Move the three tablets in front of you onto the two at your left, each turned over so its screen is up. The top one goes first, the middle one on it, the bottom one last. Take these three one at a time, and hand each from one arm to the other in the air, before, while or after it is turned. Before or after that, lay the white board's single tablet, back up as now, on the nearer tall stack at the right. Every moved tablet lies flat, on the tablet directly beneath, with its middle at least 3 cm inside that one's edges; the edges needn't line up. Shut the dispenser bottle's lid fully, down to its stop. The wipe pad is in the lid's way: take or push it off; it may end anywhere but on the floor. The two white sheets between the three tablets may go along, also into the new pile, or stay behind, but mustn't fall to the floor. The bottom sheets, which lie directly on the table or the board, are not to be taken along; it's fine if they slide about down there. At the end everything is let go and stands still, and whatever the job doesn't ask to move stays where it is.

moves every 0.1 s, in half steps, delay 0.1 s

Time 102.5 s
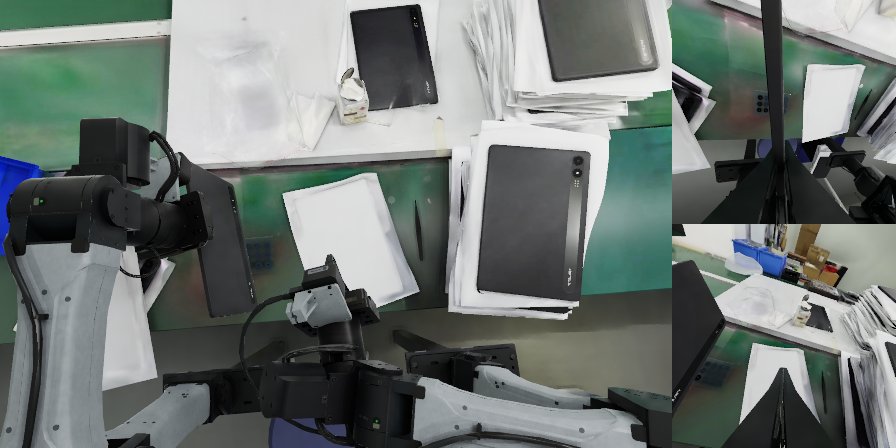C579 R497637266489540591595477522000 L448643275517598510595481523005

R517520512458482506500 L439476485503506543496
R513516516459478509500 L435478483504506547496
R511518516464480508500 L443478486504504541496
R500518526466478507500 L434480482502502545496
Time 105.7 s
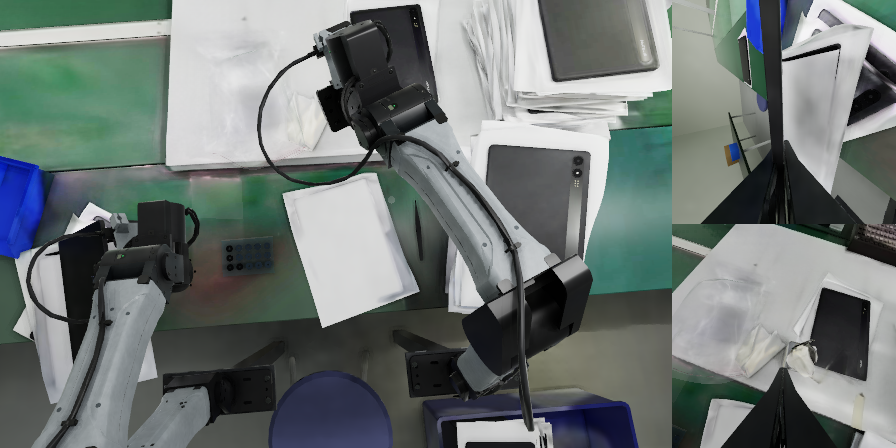C579 R500646337477576561591494541000 L400661255417555492553583517005

R478570490480490506500 L456460492494496550496
R479574489478490506500 L457460492495496548496
R479572489478490506500 L457460492493496547496
R480570487478490506500 L461456494494496545496
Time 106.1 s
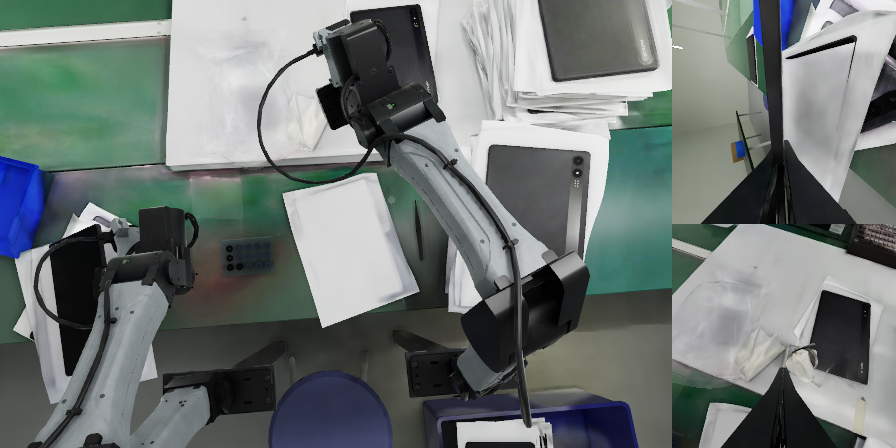C579 R500646339477575562591494541000 L397663254413549491547587517005

R480568485478490506500 L467452495493496541496
R481566483478490506500 L471450496494496539496
R481564483478490506500 L474448495495496537496
R480564480478490506500 L475450493493496536496
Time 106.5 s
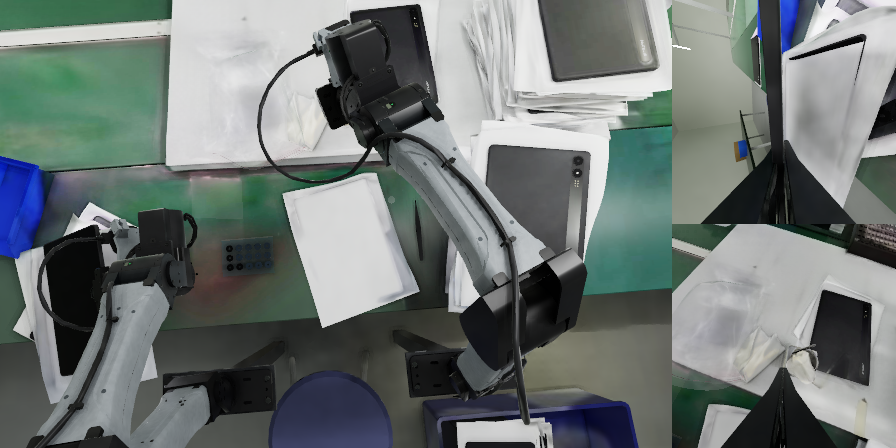C579 R500647339477575562591494541000 L396663254411546491544588517005

R480564480478490506500 L475450492491496535496
R480564480478490506500 L475450492492496534496
R480566480478490506500 L475452492492496534496
R480566480478488506500 L475452492492496534496
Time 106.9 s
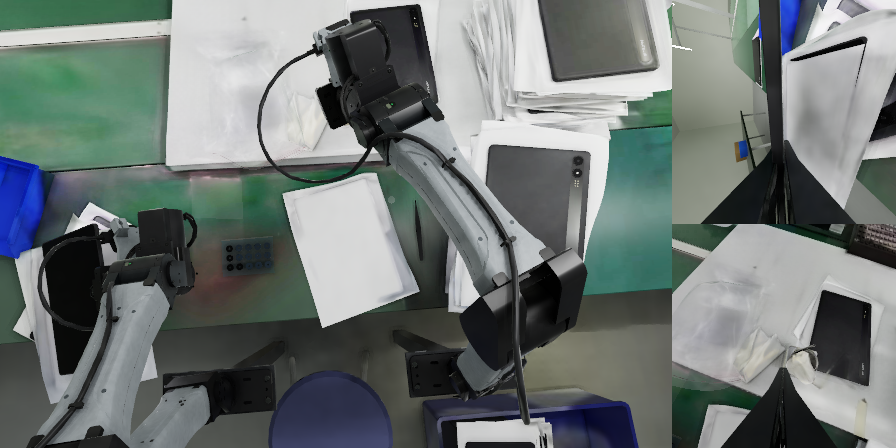C579 R500647339477575562591494541000 L395663255411545491543589517005

R482560481479490504500 L476452490494496534496
R486552481481490505500 L476450490494496534496
R486548481481492505500 L476450490494494534496
R486548481482492505500 L476448490494494534496
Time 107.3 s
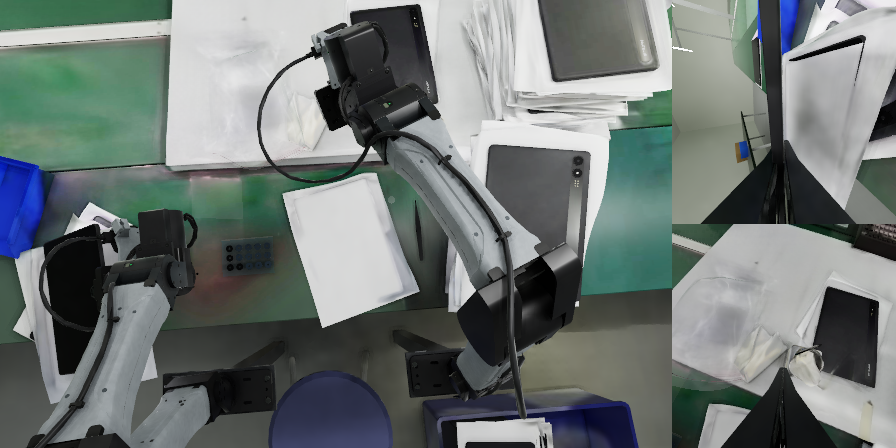C579 R499649339476576560591495542000 L395664255411545492543589516005

R486548481483492504500 L477446492494494534496
R486546481483492504500 L475446492494494534496
R486548481483492504500 L477446492494494534496
R486548481483492504500 L477446492496494533496
R486548481483492504500 L477446492496494533496
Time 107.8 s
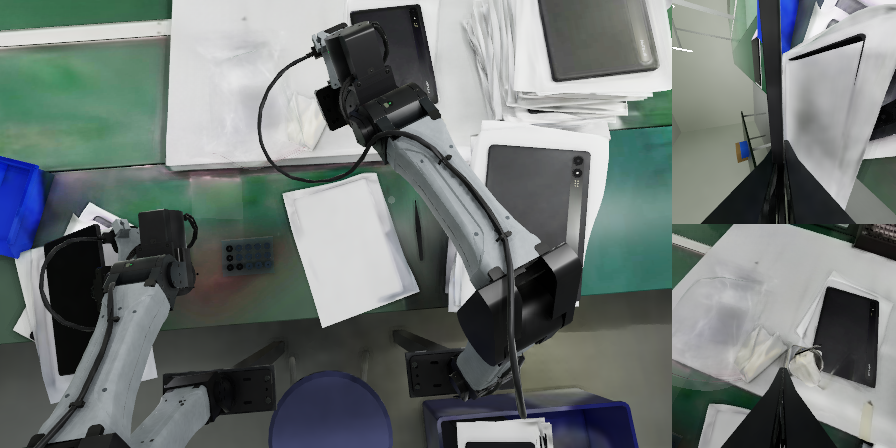C579 R499649339476576560591495542000 L395664254411545491543589516005

R486548481483492504500 L477446492496494533496
R486548481483492504500 L476446494496494533496
R488546482483492504500 L476446494496494533496
R492536483486494503500 L476446494496494533496
R496520489490496502500 L476446494496494533496
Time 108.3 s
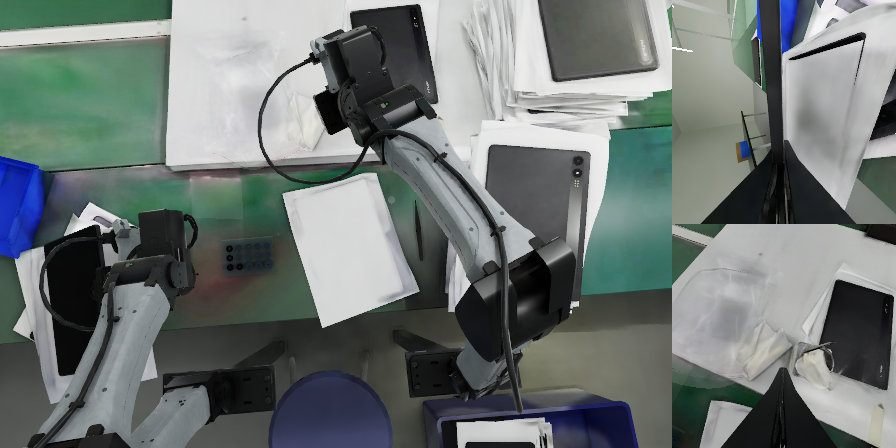C579 R497654338473579556589499545000 L395664254411545491543589515005

R500508491493498501500 L476446494496494533496
R501506492 L478448495496496533496
R501506492 L480452496497496532496
R503506493 L483456499497498527496
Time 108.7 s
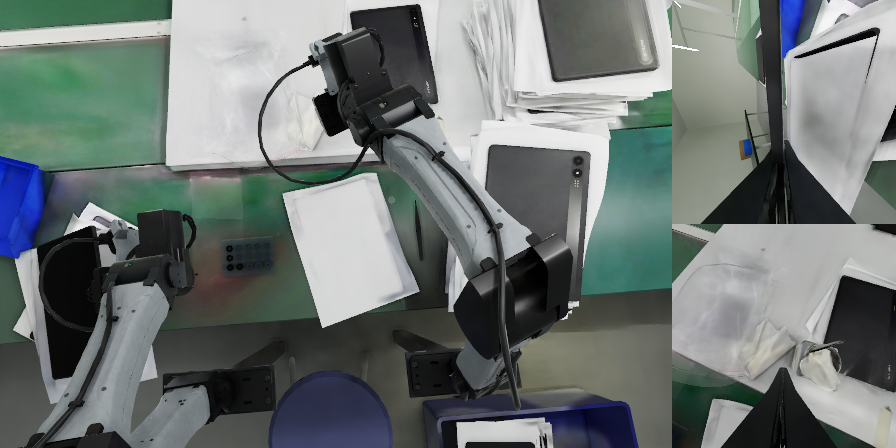C579 R497654338472579555589500546000 L394662254410542490540590515005

R503506493 L486460498499498523496
R502504494 L487462499499498523496
R502504496 L488464502499498522496
R500504496 L488464502499498522496
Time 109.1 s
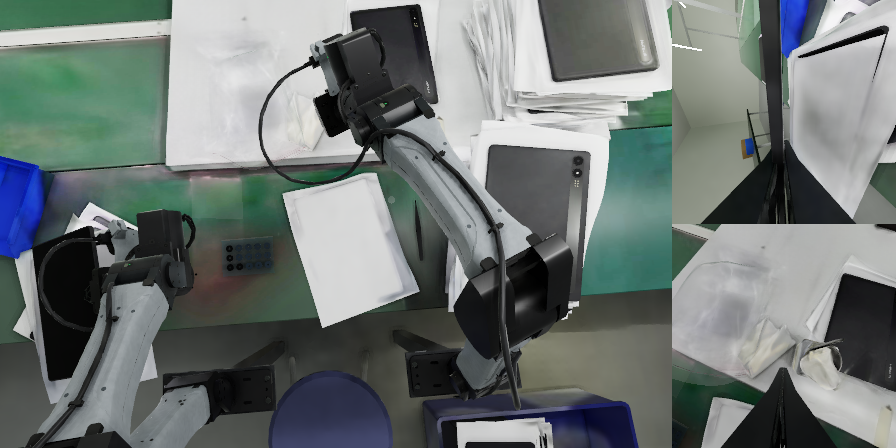C579 R497655337472579554589500546000 L394661253409540489538591515005

R502502496 L480488500496496529496
R502502496 L471512501492496538496
R502502496 L466534498488494543496
L466542494487494545496
R502502496 L473526501494496539496
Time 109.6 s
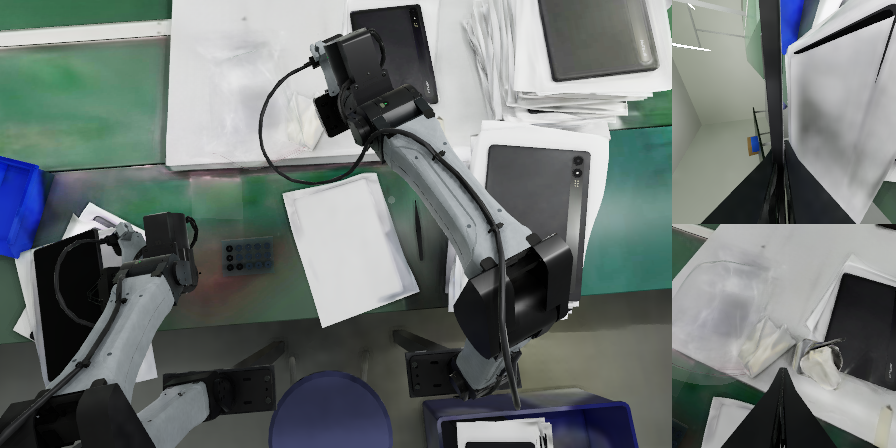C579 R497655337472580554589500546000 L391669253407534486532594510005

L482508507503498534496
L494508508505500513528
L507522505503502493528
L512524498501502483520
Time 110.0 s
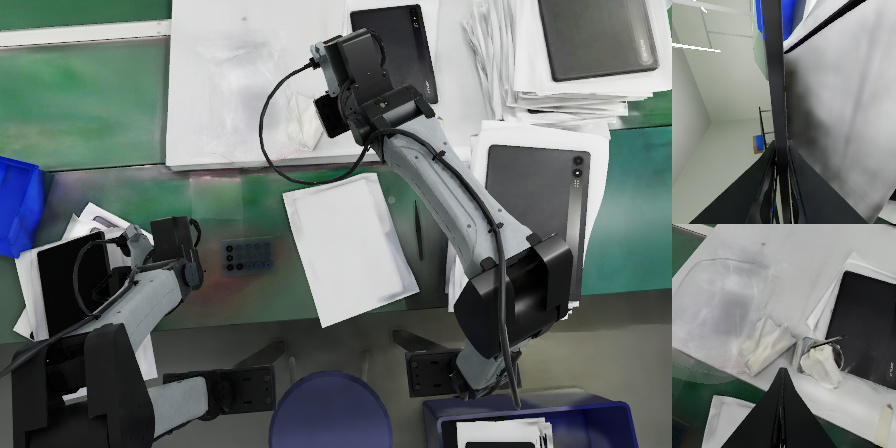C579 R497655337472580553589500546000 L389675254405528485526596510022

L515526500501504477500
L519526502501504472500
L521522502504504471500
R499496502 L529516504503504477500
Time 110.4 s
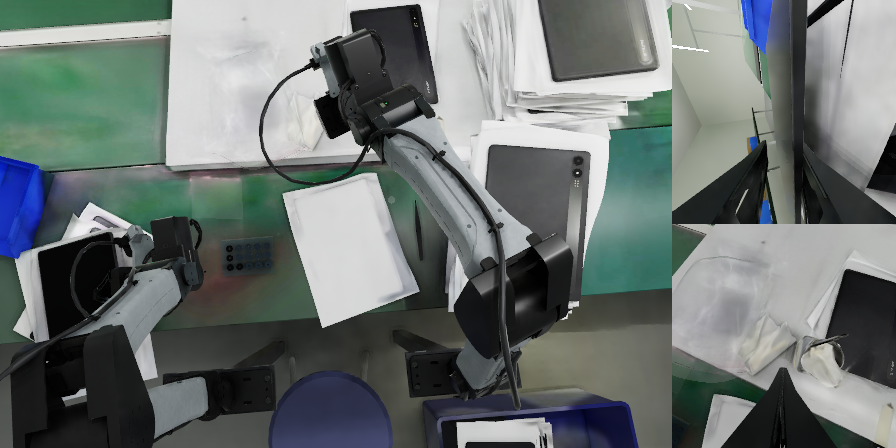C579 R498655336472580553589501546000 L391678254408536486535593510032

R499498502 L538514503500504485500
R499496502 L545516502498502488500
R499496502 L548518499498500490500
R499496502 L547522492496498489500
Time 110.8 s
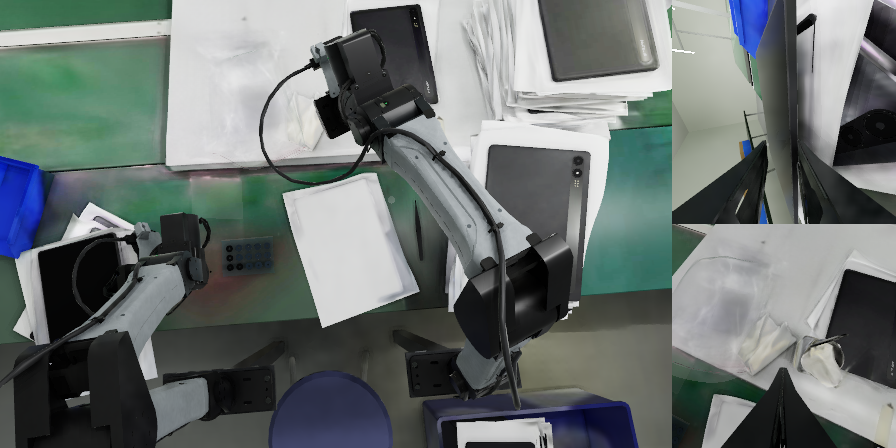C579 R498655336472580553589501546000 L395680256410543489542590511033

R499496502 L546520485496496489500
R499496502 L544490484498498475500
R499496502 L543466482498498460500
L542442483501498448500
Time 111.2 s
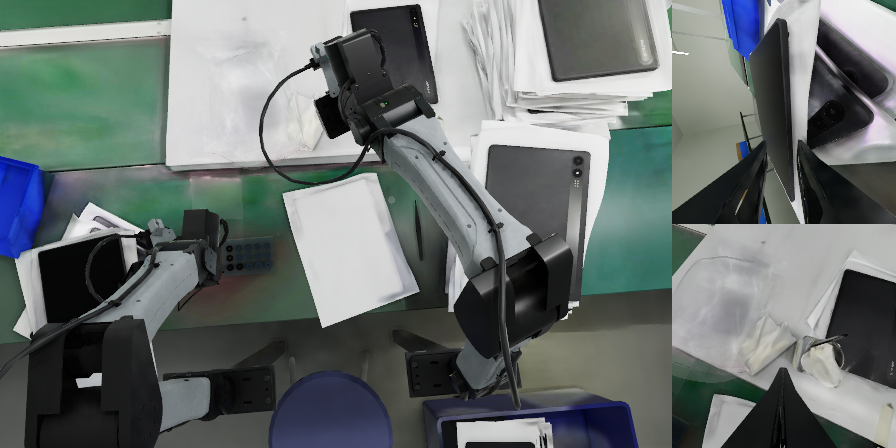C579 R497655337472580553589501546000 L401679257413548490547588512033

L547434488499502441500
L554446486489510439510
L560460482481516439510
L569472486478524440505
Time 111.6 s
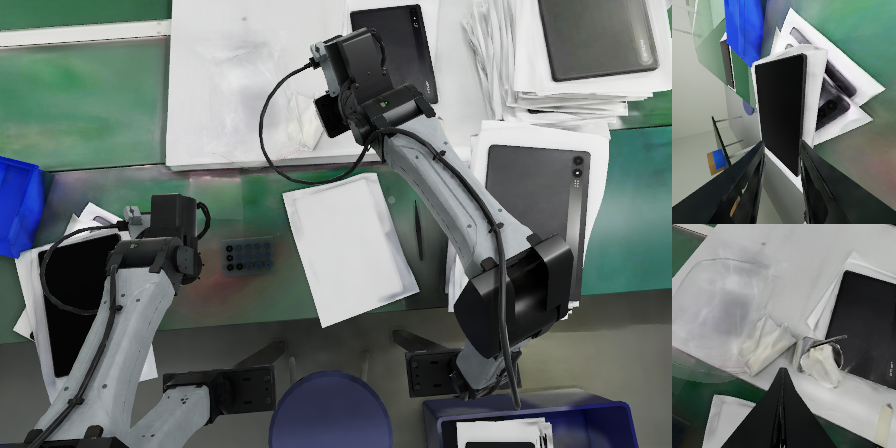C579 R497655337472580553589501546000 L407664261428569497567571519042

L575474493479530443500
L581476500481536444500
L586476507483538445500
L589476510483540445500
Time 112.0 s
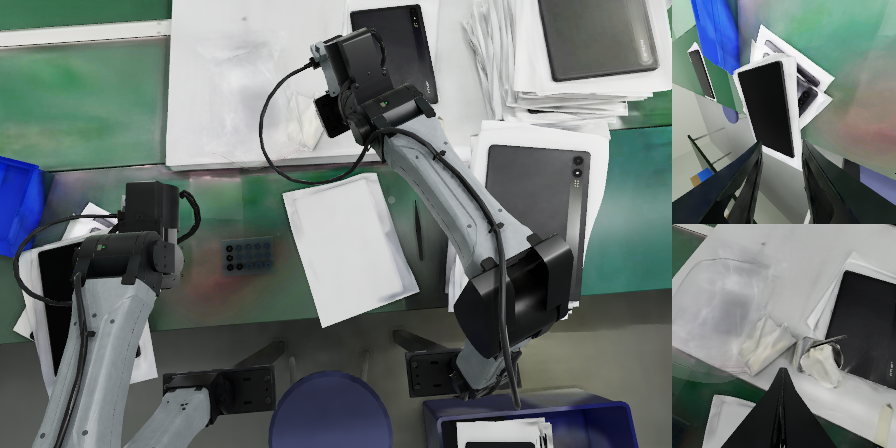C579 R497655337472580553589501546000 L415656263445584502584555507042

L593476512484542445500
L573490503485534459500
L553506494484524471500
L535518489486514481500
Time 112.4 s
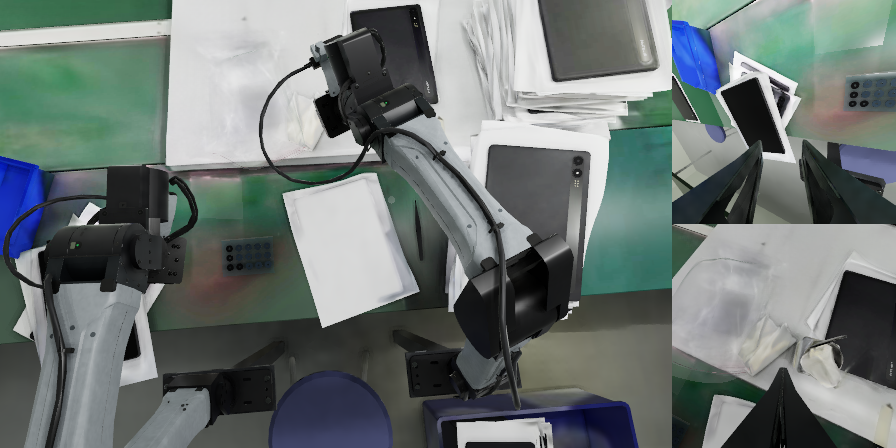C579 R497655337472580553589501546000 L423651266460591507591540494042

L526518491488510486500
L521514496492508488500
L520512498494508489500
L520512500496508489500
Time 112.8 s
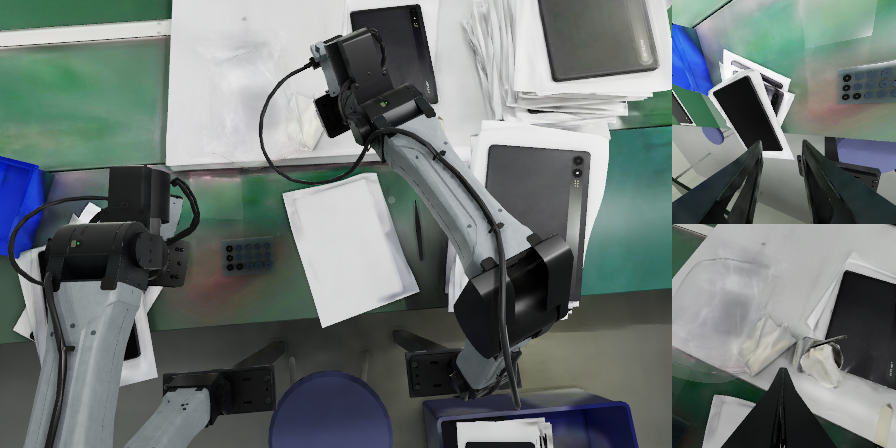C579 R497655337472580553589501546000 L425652265463593505592537491042

L518512499495508491500
L518512499495506491500
L518512499495506491500
L518512499495506491500
L518512499495506491500
L518512499495506491500
L518512499495506491500
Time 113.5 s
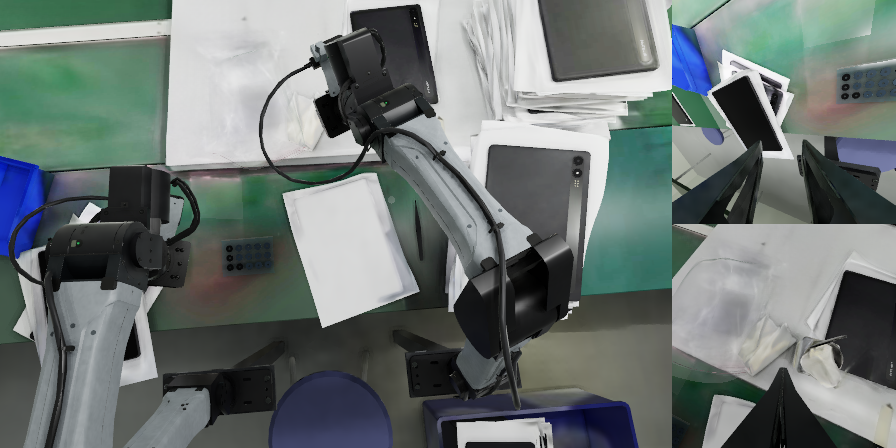C579 R497655337472580553589501546000 L425652265464593505592537490042

L515510500497506492500
L510508498498504495500
L505506498
L503504497
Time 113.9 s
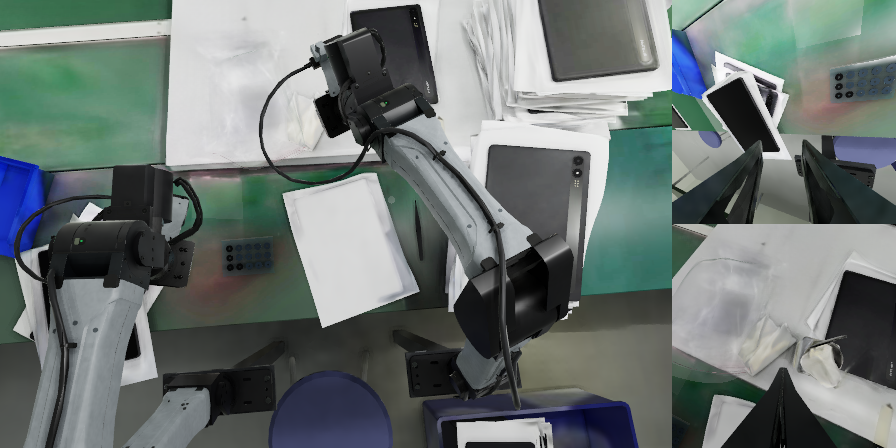C579 R497655337472580553589501546000 L426653265466594505593534488042

L503504497
L503504499
L503504499
L501504498
L501504498
L501504498
L501504498
L523490508497510486500
L545474517496520474500
L560464528498528464500
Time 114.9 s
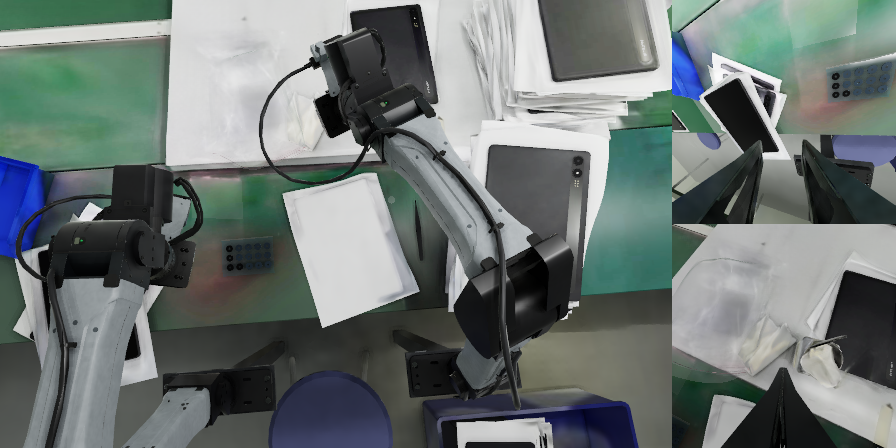C579 R497655337472580553589501546000 L429652266471596505594529484042

L568460534500530461500
L568478538504524465500
L567494546509518469500
L561516561519506476500
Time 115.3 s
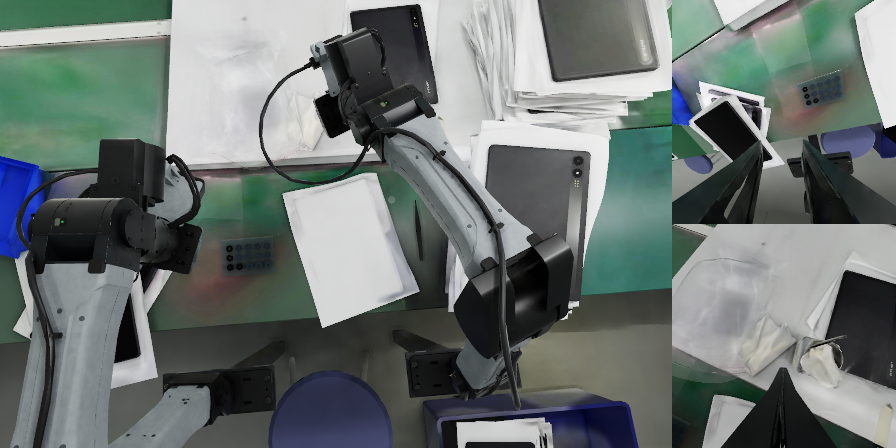C579 R497655337472580553589501546000 L436647272486599509595516474042

L552526577528494481500
L541526572530490487500
L536534577532482488500
L537536581536476487500
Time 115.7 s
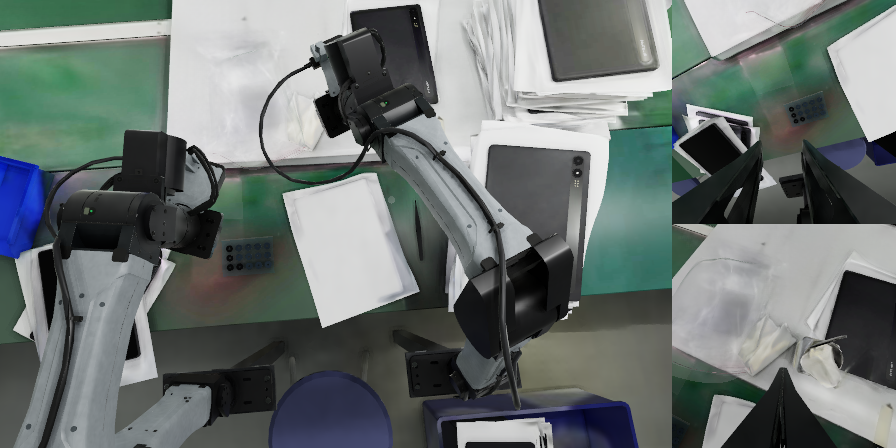C579 R497655337472580553589501546000 L444651280494598518596511474042

L532532577534476486500
L539530582539474484500
L542528588545472482500
L536520572538476484500
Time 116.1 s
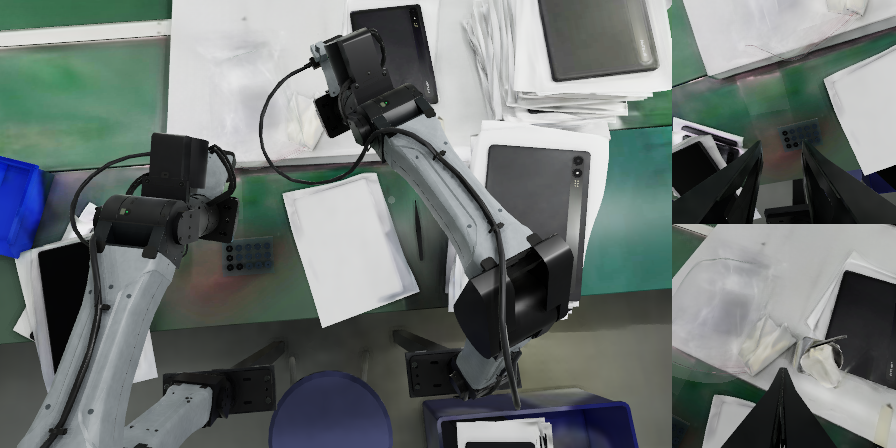C579 R497655337472580553589501546000 L449657288496595531598509484042

L540516574541474481500
L545512578544472478500
L554518578547470472500
L559512576551470468500
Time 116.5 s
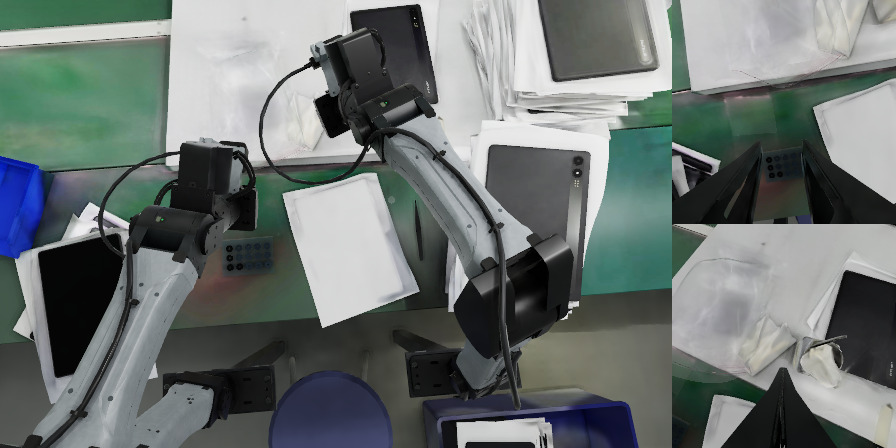C579 R497655337472580553589501546000 L456662295501590544600502494042

L555504574553468464500
L557496570552468459500
L555484563551470457500
L556478557552472455500
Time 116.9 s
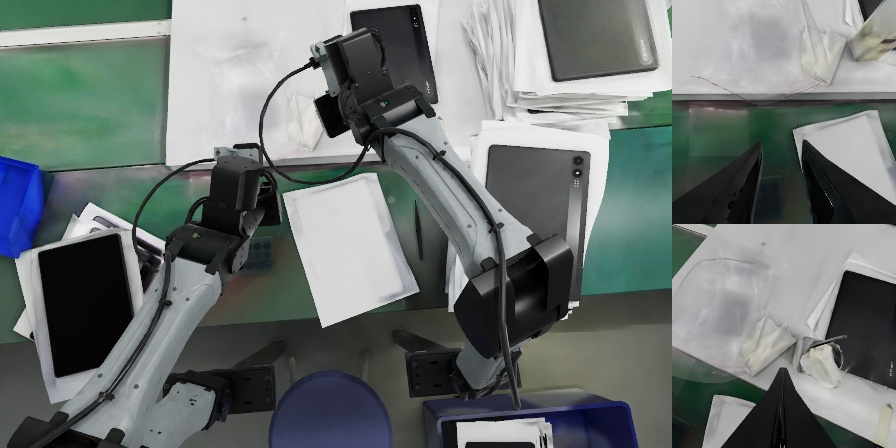C579 R497655337472580553589501546000 L465668301507580560599488504042

L554474547549474452500
L553470538548474449500
L549462532547476446500
L548458525545478446500
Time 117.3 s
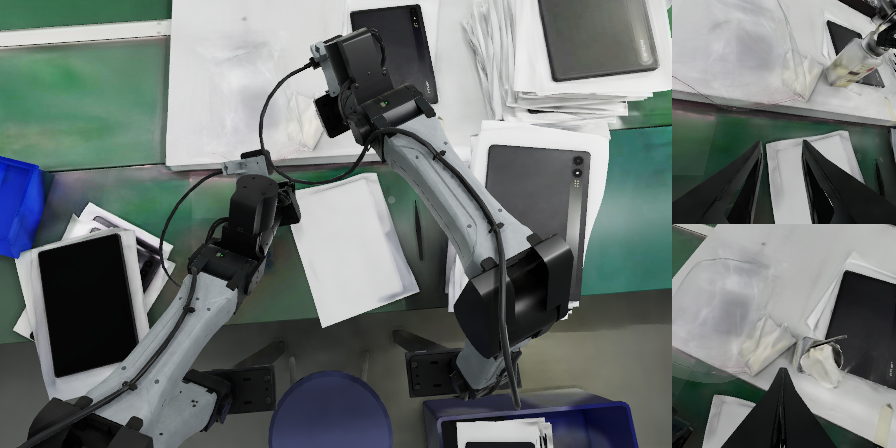C579 R497655337472580553589501546000 L473669304515566573594468510042

L545452517544480443500
L544448510542482442500
L538444503538484442500
L530442502536486446500
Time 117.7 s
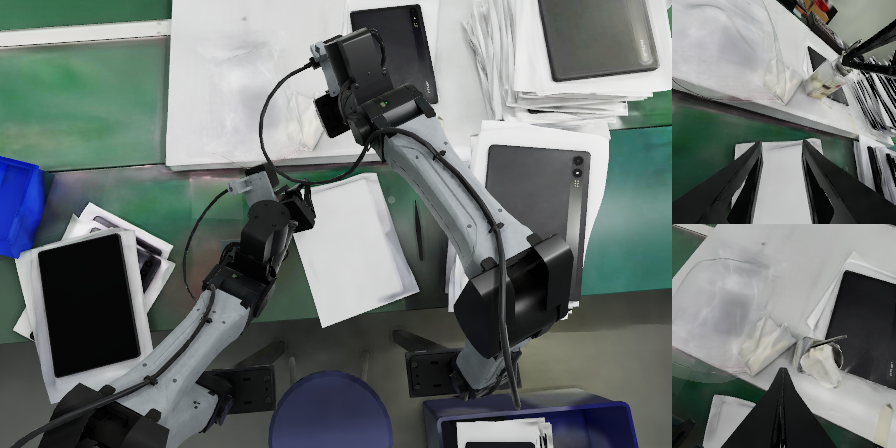C579 R497655337472580553589501546000 L481669302523551583584446510042

L522442501532488451500
L515446500529490458500
L513452501524492465500
L512456498521494468500
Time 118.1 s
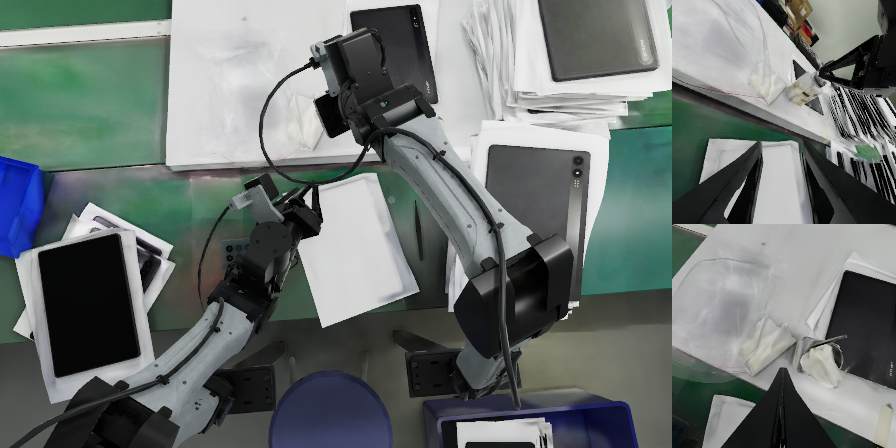C579 R497655337472580553589501546000 L485665301529538588571430506042

L508460497519494471500
L507464494519494471500
L504468495517494475500
L503470499515496480500
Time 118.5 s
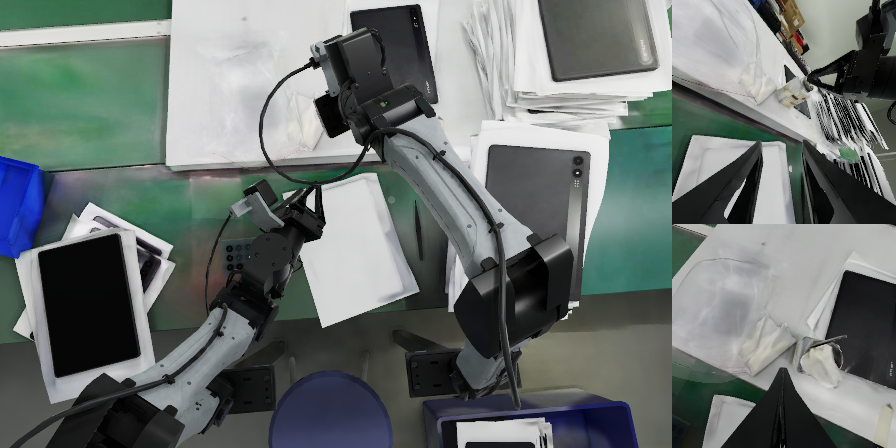C579 R497655337472580553589501546000 L487663299532529590563422503042

L499472502513496486500
L498474504511496490500
L497480503508496491500
L497482501508496492500
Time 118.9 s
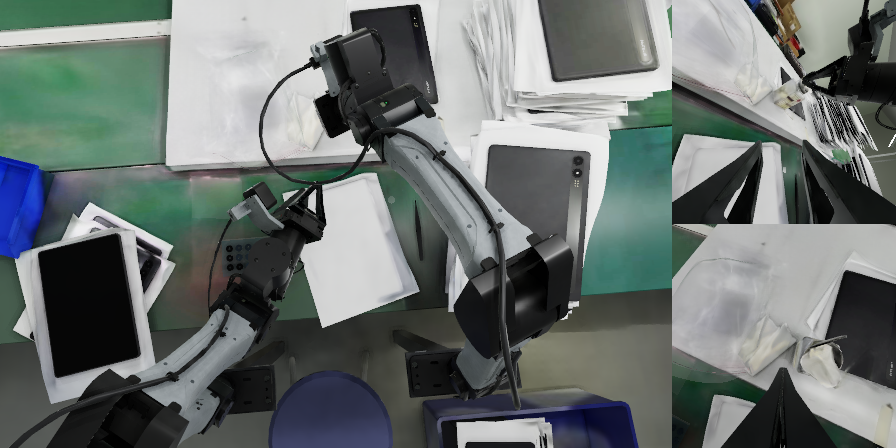C579 R497655337472580553589501546000 L487661299532527591560420502042

L497482501508496492500
L497482501508498492500
L497482501508498492500
L497482501507498494500
L497482501507498494500
L497482501507498494500
L497482501507498494500
L497482501507498494500
L497482501507498494500
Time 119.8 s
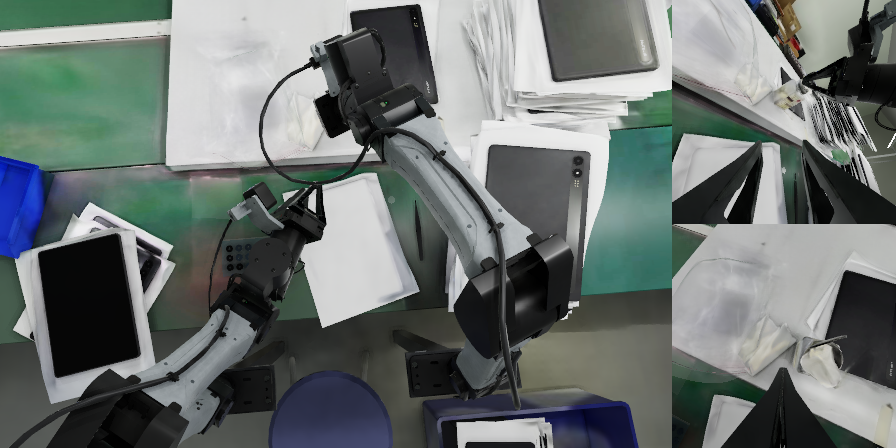C579 R497655337472580553589501546000 L487661299532526591560420502042

L497484501507498494500
L497486501506498496500
L499490502
L499492502
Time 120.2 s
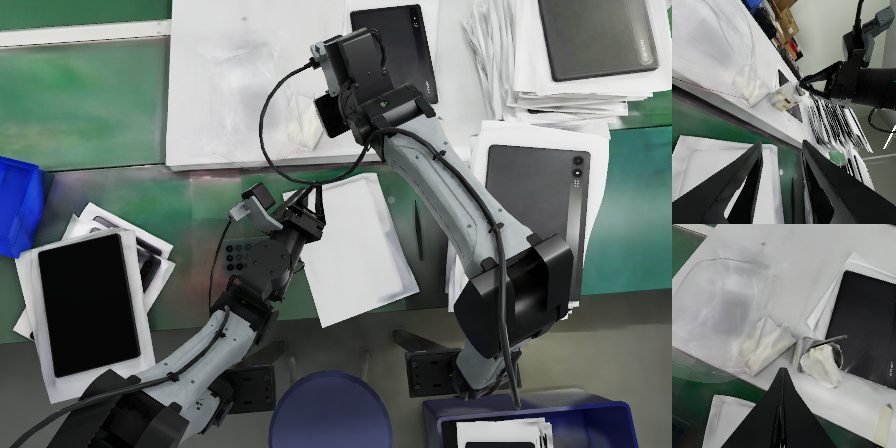C579 R497655337472580553589501546000 L487660299532524592558419501042

L499496502
hold
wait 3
R498500504
R495500507
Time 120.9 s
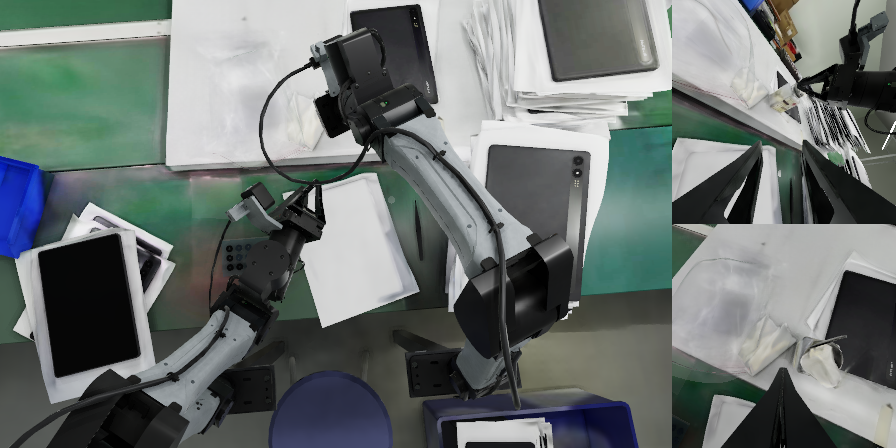C579 R497655337472580553589501546000 L487659299532523592558418500042

R495500511
R494502508
R498506504
R500508500
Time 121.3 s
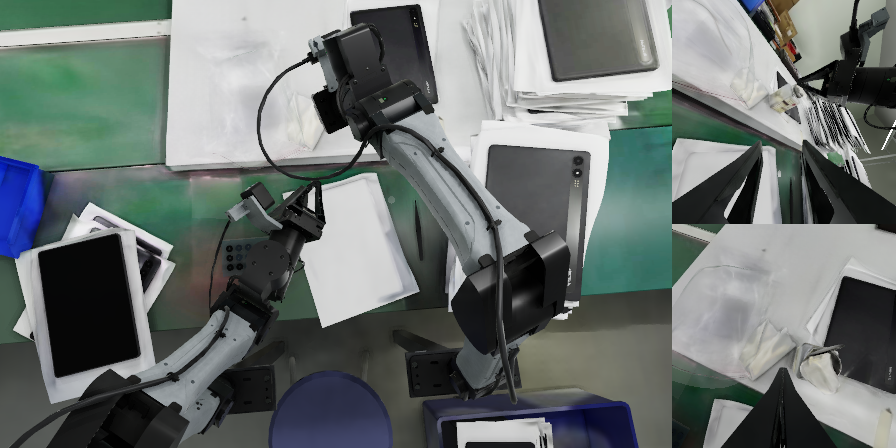C579 R497654339472579554589501546000 L487659299532522592558418500042

R501508498
R501508498
R501506498
R501506498
R501506498
R501506498
R501506498
R501506498
R500504500
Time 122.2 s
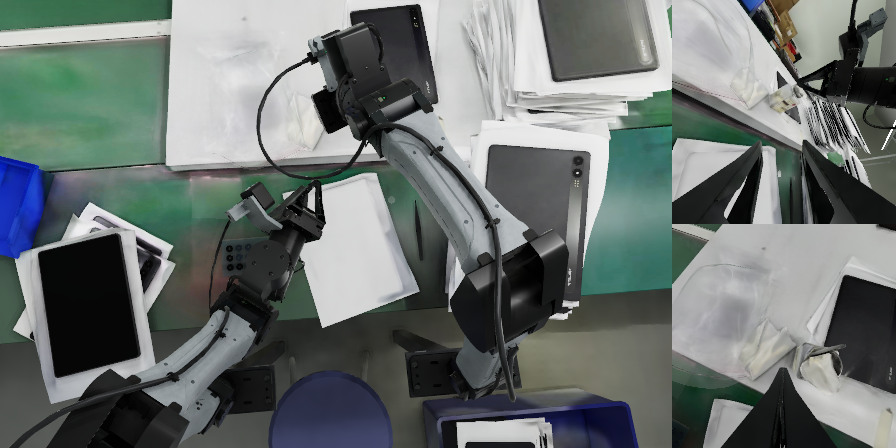C579 R497654338472580553589501546000 L487659299532522592558418500042

hold
hold
hold
hold
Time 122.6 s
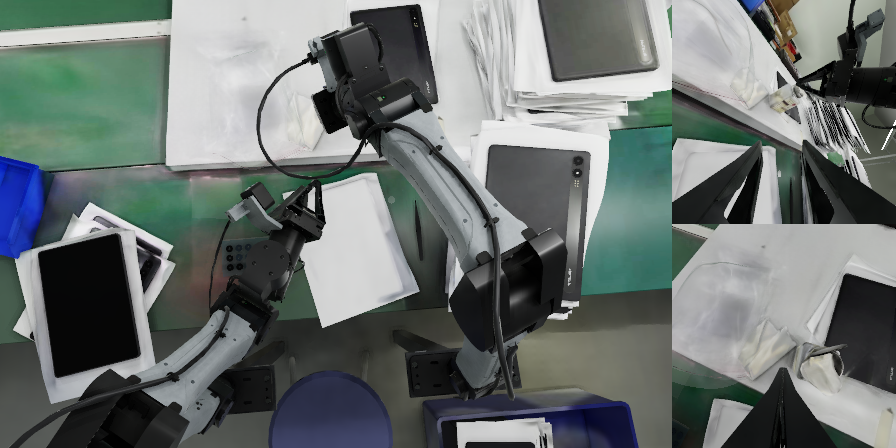C579 R497655338472580553589501546000 L487659299532522592558418500042

R511502505500504500500
R524500510500506500500
R533500514500508500500
R539502517500510500500
R537500516500510500500
R535502515500508500500
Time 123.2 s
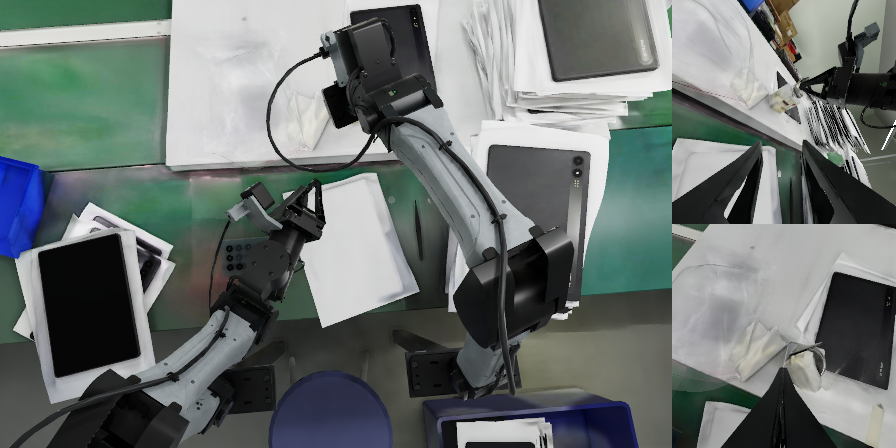C579 R502655341474580554591501542000 L487659299532522592558418500042

R536502513500508500500
R536502513500508500500
R536500513500508500500
R538502514501510498500
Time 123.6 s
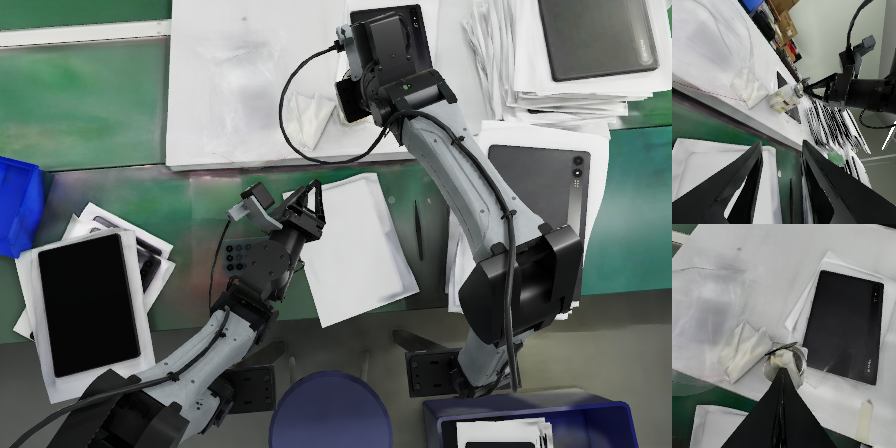C579 R507655343476580555592501538000 L487659299532523592558418500042

R528502510501508498500
R519502506
R508484501
R502466501
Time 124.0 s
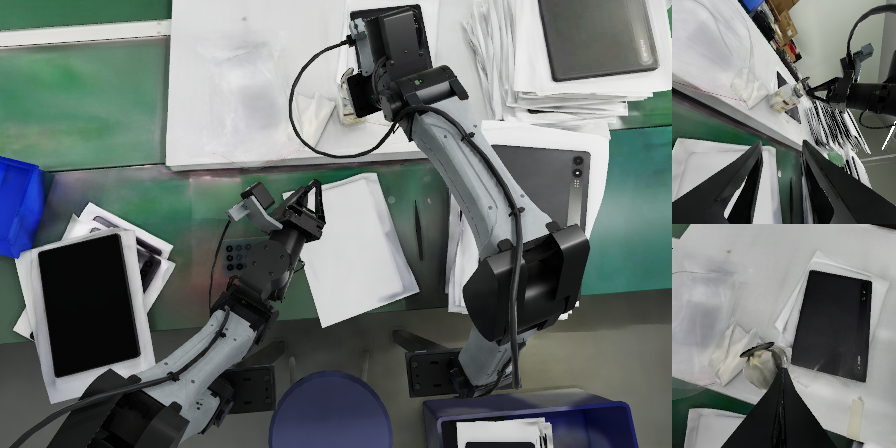C579 R511654345478580556593501535000 L487659299532523592558418500042

R499450506500500500500
R498446510500498500500
R491460516
R484476521494496498500
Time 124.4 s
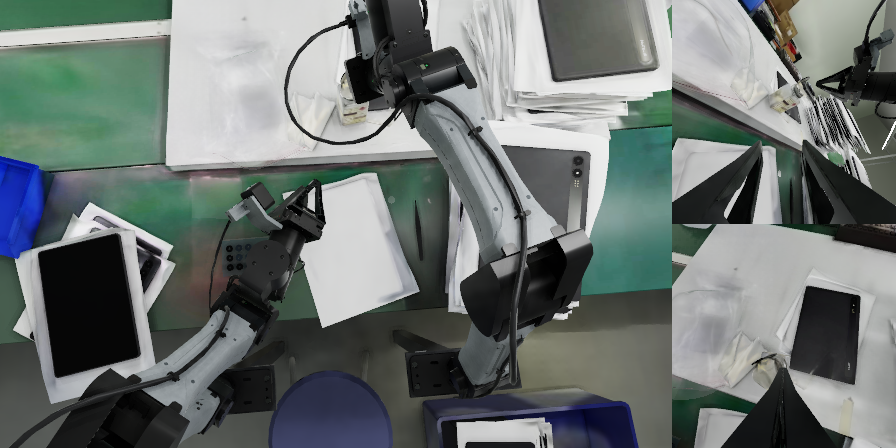C579 R510645348477578558594501535000 L487659299532523592558418500042

R470496524493496495500
R463510519492496494500
R467516510491496496500
R466522498491496496500
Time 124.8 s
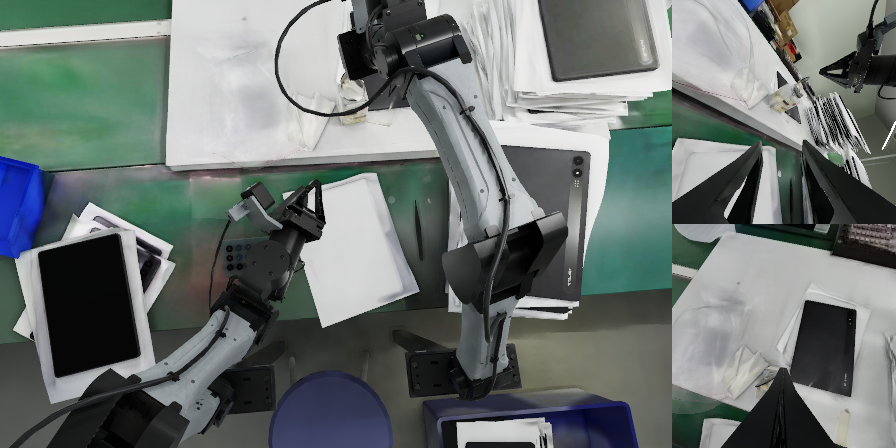C579 R507641355477578559593501536000 L487659299532523592558418500042

R466520492493498497500
R468518493
R474514495
R481516494
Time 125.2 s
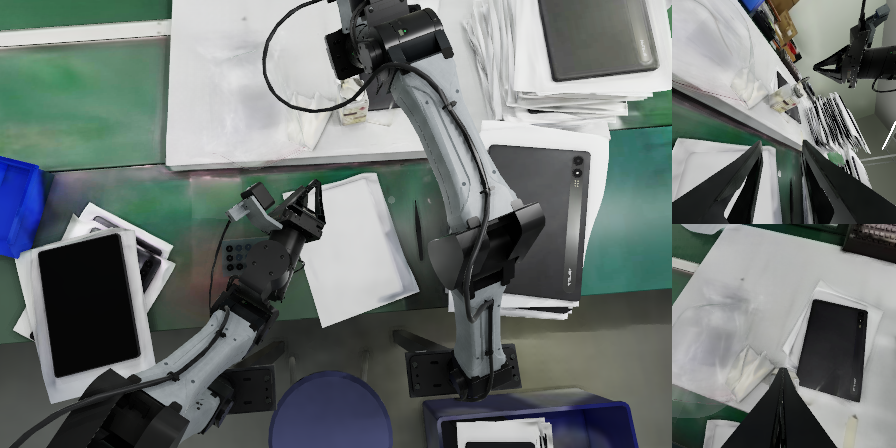C579 R502644355476580556593501538000 L487659299532523592558418500042

R486516492
R484518491
R482520490
R482512492
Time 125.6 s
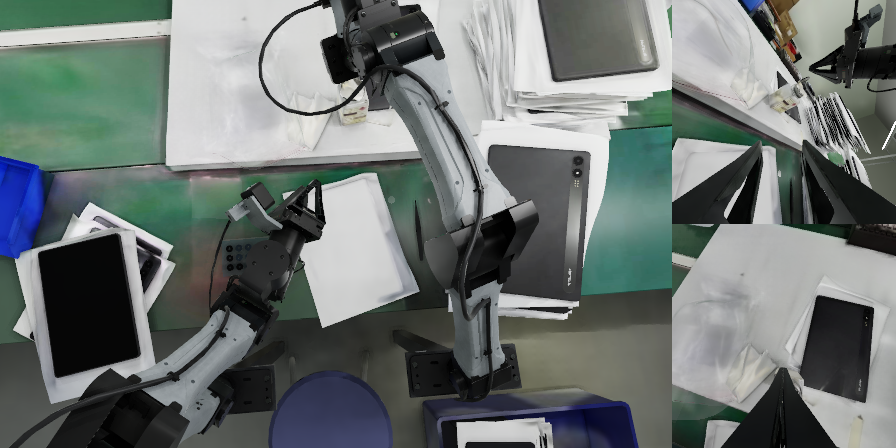C579 R501647354478581554593501537000 L487659299532523592558418500042

R485500495
R487488499506502502500
R489482500507502503500
R492482499506502502500
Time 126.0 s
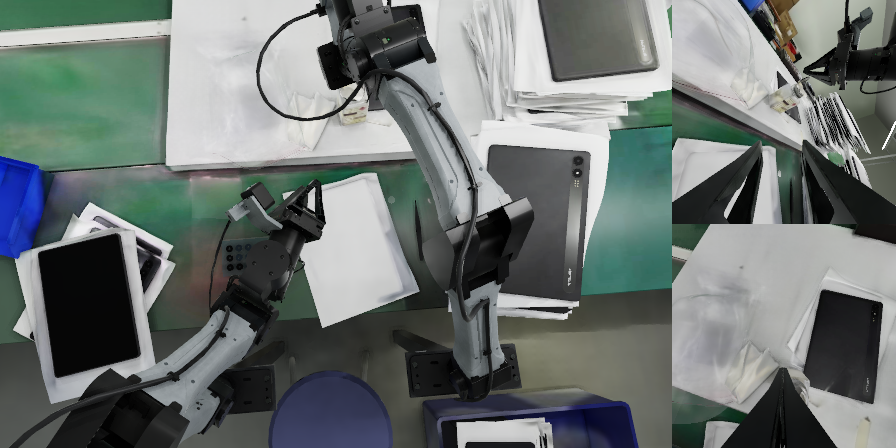C579 R500650354478582553593501537000 L487659299532523592558418500042

R490484498506502501500
R491484496
R491484496
R491484496
